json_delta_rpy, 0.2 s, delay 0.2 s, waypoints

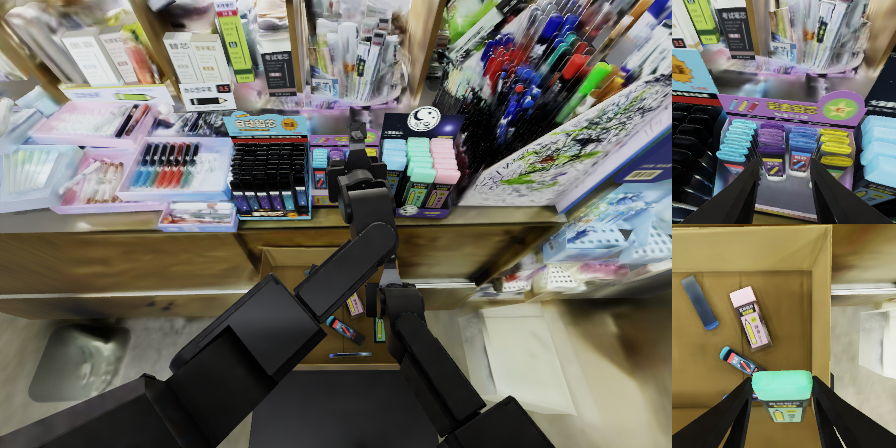R 418 -84 207, 37 1 -93, 1 -100 -1, 45. L 618 -1 435, 90 14 -41, 14 -99 -1, 39. Base. Camera 218 25 882, 50 0 -86, 0 -100 0

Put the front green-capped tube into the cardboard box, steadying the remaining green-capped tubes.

{"right": {"position": {"x": 1.8, "y": 6.1, "z": -9.4}, "rotation": {"roll": 0.3, "pitch": 1.0, "yaw": 0.0}, "grip": 0.40}, "left": {"position": {"x": 0.9, "y": 5.5, "z": -5.5}, "rotation": {"roll": -0.6, "pitch": -0.8, "yaw": 3.9}, "grip": 0.41}, "base": {"forward": -0.1, "left": 0.0, "turn_left": 0.0}}
